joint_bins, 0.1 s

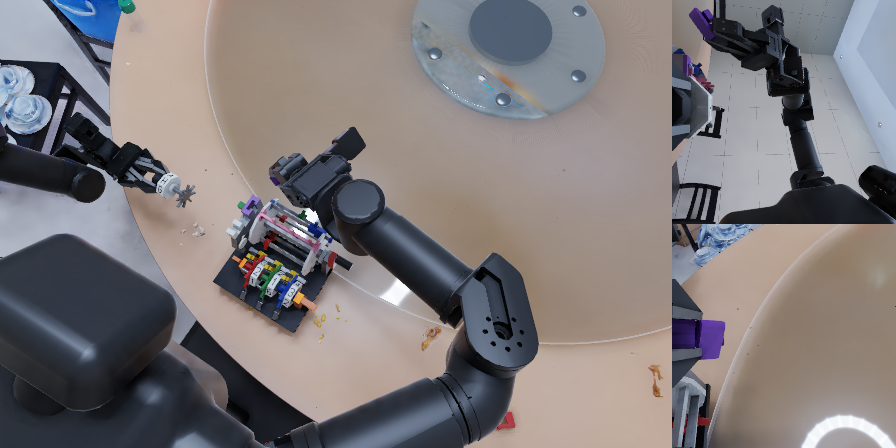R joints 93 -142 -79 -112 -171 1 -41, 403 60 227, 10 59 -80, -22 -77 -60, 22. L joints 128 112 61 -83 110 -72 -95, 268 273 221, 1 -96 27, -100 0 1, 26. Camera 162 -221 1010, 26 16 -95, 52 -85 0

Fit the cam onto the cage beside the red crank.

133 130 122 121 119 114 125 0 128 128 128 128 128 128 128 0
